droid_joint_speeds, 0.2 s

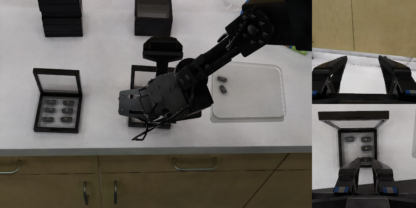R joints 30 40 27 -76 21 113, 400 -151 35, 44 -16 -88, -23 -97 6, 21. L joints 5 -57 66 1 -16 0, 292 313 488, 99 7 10, 7 -100 -2, 65. Camera 1 0 701, 53 -19 -83, -21 -97 9

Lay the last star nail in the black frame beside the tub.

[0.01, 0.00, 0.00, 0.01, 0.00, 0.00, 0.75, 0.00, 0.00, 0.00, 0.00, 0.00, 0.00, 0.00]
